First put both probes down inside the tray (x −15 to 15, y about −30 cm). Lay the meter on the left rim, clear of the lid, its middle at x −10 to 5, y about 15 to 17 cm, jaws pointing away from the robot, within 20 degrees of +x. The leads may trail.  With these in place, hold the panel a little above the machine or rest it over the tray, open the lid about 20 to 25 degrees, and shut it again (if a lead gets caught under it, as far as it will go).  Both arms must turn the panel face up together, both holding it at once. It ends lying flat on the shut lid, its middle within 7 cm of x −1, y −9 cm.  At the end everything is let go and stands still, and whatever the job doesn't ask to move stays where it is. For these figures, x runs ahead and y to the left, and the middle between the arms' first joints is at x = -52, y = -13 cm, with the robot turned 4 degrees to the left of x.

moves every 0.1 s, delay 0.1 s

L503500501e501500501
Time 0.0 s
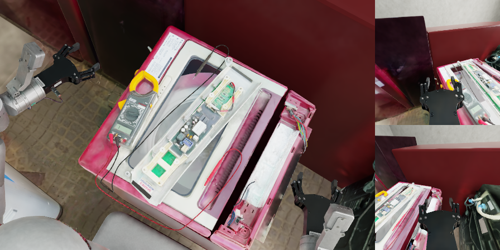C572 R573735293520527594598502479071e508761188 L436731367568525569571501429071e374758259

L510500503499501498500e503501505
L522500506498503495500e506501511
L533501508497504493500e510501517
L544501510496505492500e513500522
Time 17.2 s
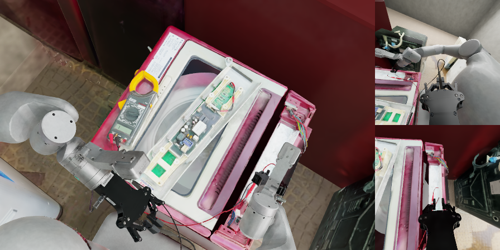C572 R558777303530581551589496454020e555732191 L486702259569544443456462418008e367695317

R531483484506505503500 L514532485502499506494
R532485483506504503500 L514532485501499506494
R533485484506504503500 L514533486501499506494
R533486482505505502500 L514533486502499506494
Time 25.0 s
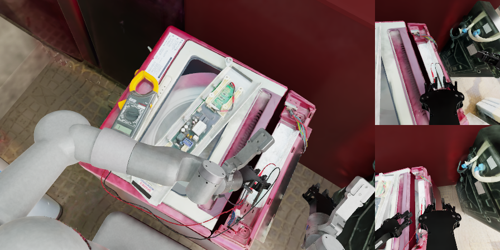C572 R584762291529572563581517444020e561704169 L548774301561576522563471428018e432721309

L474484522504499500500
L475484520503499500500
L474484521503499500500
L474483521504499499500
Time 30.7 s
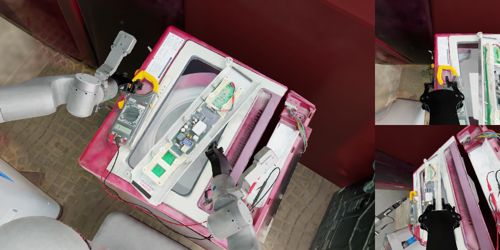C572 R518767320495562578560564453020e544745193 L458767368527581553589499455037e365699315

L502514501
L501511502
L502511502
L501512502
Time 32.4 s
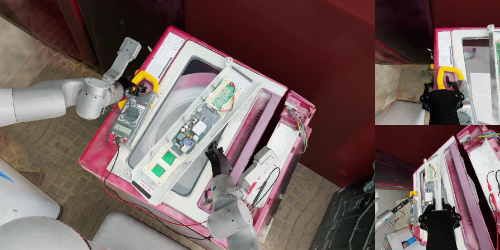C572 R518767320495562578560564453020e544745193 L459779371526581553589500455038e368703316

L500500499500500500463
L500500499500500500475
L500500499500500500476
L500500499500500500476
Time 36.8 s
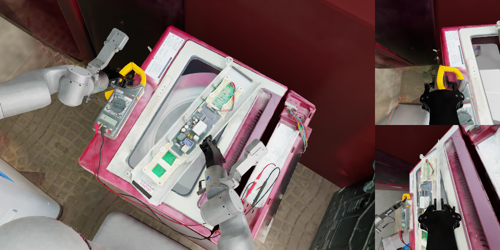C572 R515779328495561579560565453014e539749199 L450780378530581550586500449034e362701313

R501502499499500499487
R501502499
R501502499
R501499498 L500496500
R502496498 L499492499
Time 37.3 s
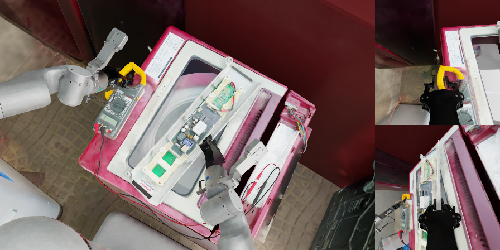C572 R515779328495562579560564453014e540749199 L450780378530581550586500449035e362701313

R502488498500500501490 L500484497
R503481499 L501478496
R507473499503499502490 L508476496
R511466499505498503490 L515478496502500499500
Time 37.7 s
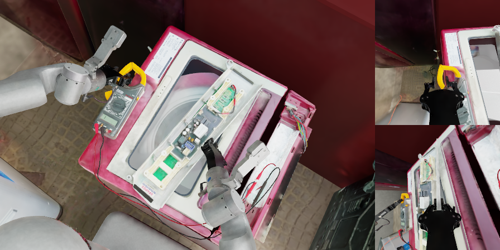C572 R516777326495564576560563451014e541747198 L450774376529581550586500450035e361700313

R521467494505497502490 L528485496
R526472489504496501490 L536492495502500498500
R520481493504498500490 L526496497
R519483493504497501490 L525499497501500499500
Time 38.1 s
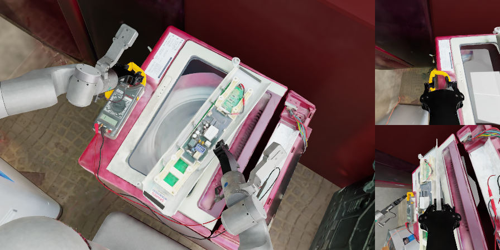C572 R524769322490562578560566455014e546742193 L460770375530580553587500450035e367700316

R521482489503495502490 L531501498502499499500
R525483491503497500490 L531501495
R525484490503497500490 L528503496501500499500
R525482487503495502490 L531504498501499499500
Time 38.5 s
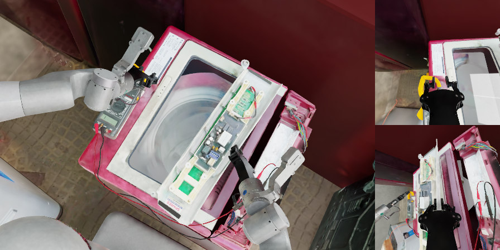C572 R532766317484561578561568459014e551736187 L470770374531578555587500451035e375702319

R524484491503497501490 L527503496
R522485492503498500490 L520508498501500499500
R516485492503497501490 L516513501
R516486494503498500490 L513514498
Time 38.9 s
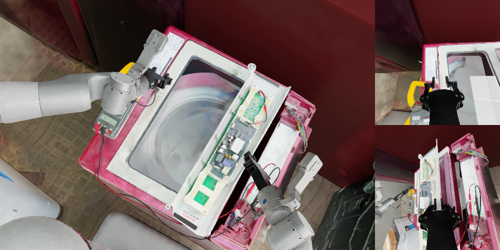C572 R540763312480560578562569463014e554730181 L479772374531576556588500452035e383705321

R510488497 L507513499
R504489500502498501490 L504513500
R503489501502498501490 L502514500
R503487502503499501490 L502511500
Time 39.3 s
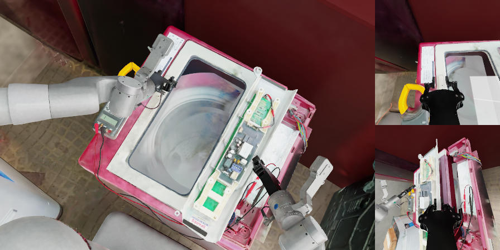C572 R544762310478560577562569464014e556727179 L482777375531576556588500452035e386707321

R501487503503500500490 L501507500
R499489504503500500490 L501506500
R498490504503499501490 L501506500
R498490504503499501490 L501507499
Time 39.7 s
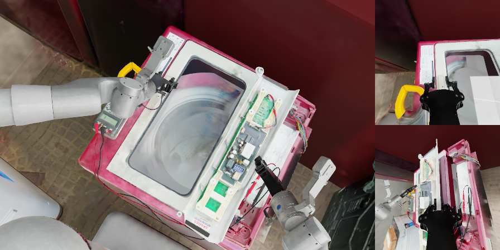C572 R546762309478560577562569464014e556726178 L482780375531577556588500452035e387708321

R498490504 L502507499
R498492503 L502506499
R499494503 L501505500
R499496502 L501503500
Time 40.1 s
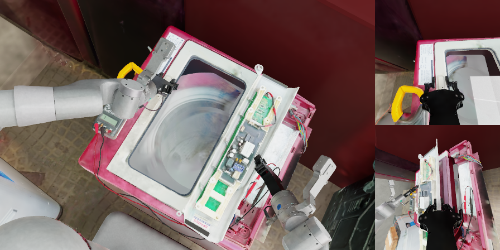C572 R545760310477559578562570466014e556726178 L483782375531576556588500452035e388709321

R500498501 L500502499
L500502498
L500502498
L500502498
L500502498
L500502498
L500502498
L500502498
L500502498
L500502498
L500502498
L500502498
L500502498500500500465
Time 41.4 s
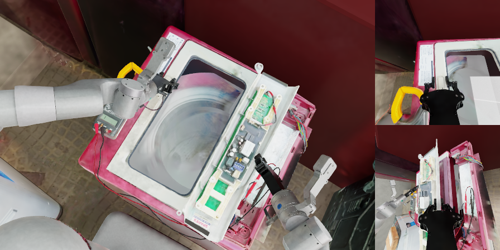C572 R545759310477558578562571466014e556726178 L483782376531576557588500452035e388709321

L500502498500500500465
L499502499500500500477
L499501499499500500477
L499501499499500500477
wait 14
L499500500
L500497500500500502490
L500493500501500503490
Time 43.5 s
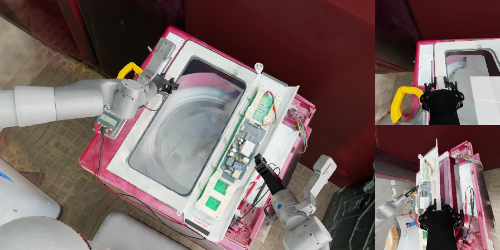C572 R545759310477558578562571466014e556726178 L483782375531576557588500452024e388709321

L500488500502500503490
L501486500502500503490
L501484500503500504490
L501483500503500504490
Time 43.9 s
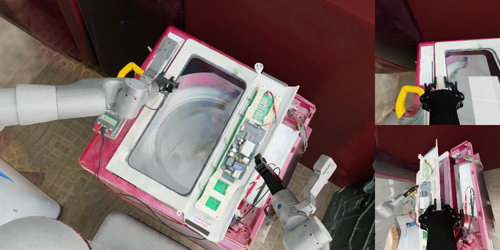C572 R545759310477558578562571466014e556726178 L483779375527576558588505452024e390708322

L502482500503500504490
L502482500502500505490
L502482500503500505490
L503482500503500504490
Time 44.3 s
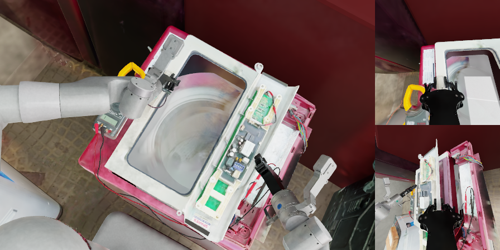C572 R545759310477558578562571466014e556726178 L484773375522576561587513452024e393705323

L503482499503500504490
L503481499503500504490
L504481499503501504490
L504481499503501504490
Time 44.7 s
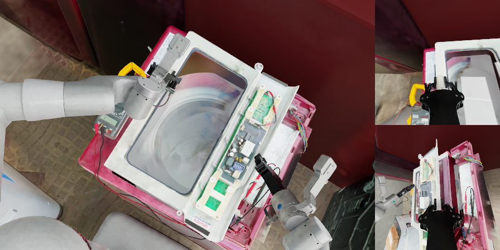C572 R545759310477558578562571466014e556726178 L485768375517575564586520453024e396702323

L504481499503500504490e510482503
L505481499503500504490e511479503
L505481499503500504490
L505481499503500504490
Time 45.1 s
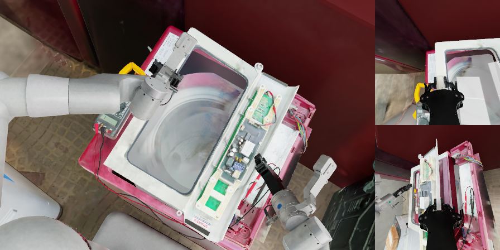C572 R545759310477558578562571466014e556726178 L486762374513574566584527453024e400697324

L506481498503500504490
L506481498503501504490e512478500
L506481498503501504490e513475500
L507480498503501504490
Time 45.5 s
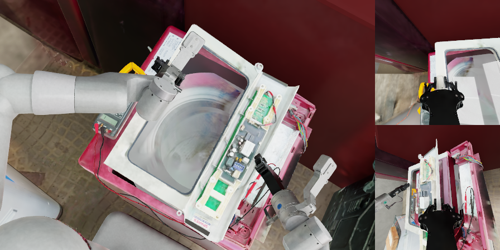C572 R545759310477558578562571466014e556726178 L487757374508573568582534454024e404692324

L506482498503500503490
L506484498503500502490
L505487499e510481498
L504490499502500501490e509479497
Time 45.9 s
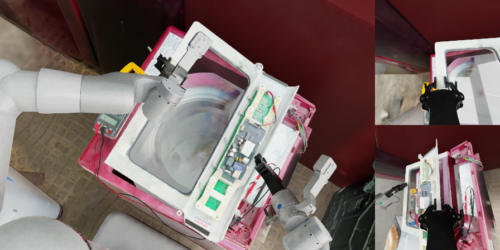C572 R545759310477558578562571466014e556726178 L489752373505571570580539455024e408688324

L504490500
L503493500
L503494500
L503494500
